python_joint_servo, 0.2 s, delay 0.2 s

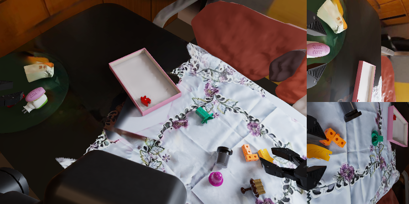R joints -5 -75 30 -91 -49 0 40, 473 -331 29, 44 65 -62, 83 -56 1, 55. L joints 34 39 59 -106 27 33 -60, 360 563 149, 80 -30 -53, -35 -94 0, 58. Camera 25 -70 876, 52 19 -83, 34 -94 0
right.servo_j([-0.092, -1.311, 0.531, -1.591, -0.848, 0.007, 0.698])
right.gripper.move(0.055)
left.servo_j([0.598, 0.680, 1.033, -1.853, 0.475, 0.575, -1.056])
left.gripper.move(0.058)

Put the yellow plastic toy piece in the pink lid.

right.servo_j([-0.104, -1.284, 0.537, -1.569, -0.828, 0.009, 0.703])
left.gripper.move(0.060)
